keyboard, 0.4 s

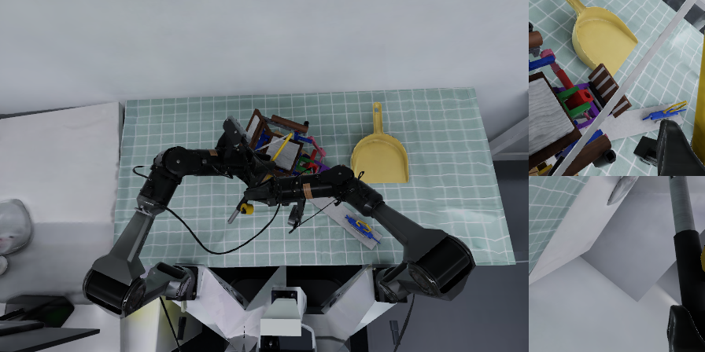R -84 787 203, -97 26 -2, -19 -78 -60, 15. L -39 727 262, 81 55 18, 45 -40 -80, 19. Camera 1062, -6 95 30, 100 6 0

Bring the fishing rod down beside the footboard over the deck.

R> d1 r1 s1 x15 L> a17 r19 s21 i1 e1
